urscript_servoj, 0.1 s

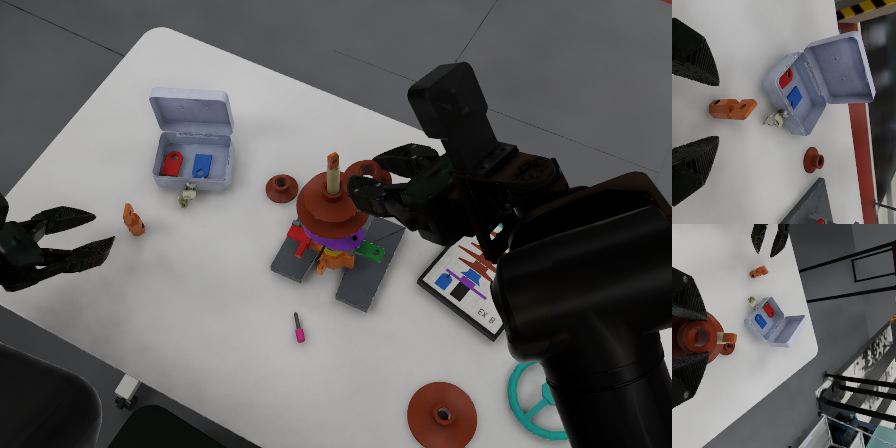R joints -67 -48 41 -113 -55 67 38, 500 -62 348, 25 72 -64, 94 -33 0, 30. L joints 13 92 -48 -122 65 -22 25, 368 317 68, 79 -23 -57, -28 -96 0, 49. Camera 157 -213 954, 40 22 -89, 49 -87 0
servoj([-1.1653, -0.8424, 0.7182, -1.9753, -0.9567, 1.1727, 0.6620]) # right
rq_move(176) # right
servoj([0.2193, 1.6040, -0.8327, -2.1298, 1.1361, -0.3811, 0.4419]) # left
rq_move(125) # left

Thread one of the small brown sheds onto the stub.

servoj([-1.1664, -0.8416, 0.7188, -1.9753, -0.9567, 1.1736, 0.6620]) # right
rq_move(211) # right
servoj([0.2225, 1.6040, -0.8327, -2.1280, 1.1366, -0.3836, 0.4386]) # left
rq_move(123) # left
